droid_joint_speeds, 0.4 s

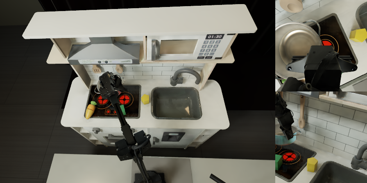R joints 23 21 -27 -16 86 51, 392 122 158, 28 -17 -94, -49 -87 1, 8. Camera 0 -1 797, 50 5 -86, -1 -100 -7

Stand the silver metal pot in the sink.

[0.00, 0.00, 0.00, 0.00, 0.00, 0.00, 1.00]
